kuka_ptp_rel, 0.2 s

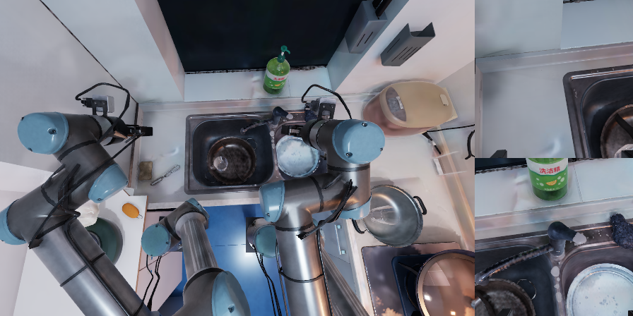R joints -80 -55 -113 -75 86 -165, 369 -300 400, 45 1 -89, -8 -100 -5, 87. L joints -51 -54 -112 -85 73 -140, 373 246 391, 42 -3 -91, -7 -100 0, 88. Camera 112 -95 983, 27 1 -96, 1 -100 0

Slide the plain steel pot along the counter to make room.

R: PTP_REL {A1 -12.00, A2 -4.86, A3 1.95, A4 -0.08, A5 4.34, A6 -1.99}
L: PTP_REL {A1 -8.12, A2 -3.88, A3 -1.21, A4 0.61, A5 2.01, A6 -3.32}
